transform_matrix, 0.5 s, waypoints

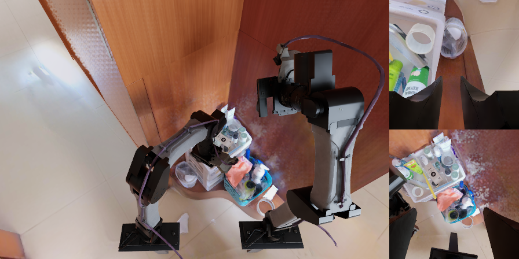R 277 -180 666, 76 13 -64, 17 -99 0, 87. L 261 29 359, -12 -10 -99, -77 64 2, 22. Camera -146 43 1160, 57 1 -82, -1 -100 -2
right matrix: 0.631 0.171 0.757 0.277 0.109 -0.985 0.132 -0.180 0.768 -0.001 -0.641 0.666; gripper: 0.087
left matrix: -0.628 -0.769 -0.118 0.261 -0.762 0.639 -0.105 0.029 0.156 0.024 -0.987 0.359; gripper: 0.022

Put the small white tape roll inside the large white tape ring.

right matrix: 0.616 0.172 0.769 0.275 0.107 -0.985 0.135 -0.180 0.781 0.000 -0.625 0.671
left matrix: -0.867 -0.488 -0.099 0.300 -0.477 0.871 -0.113 -0.023 0.142 -0.051 -0.989 0.349; gripper: 0.021
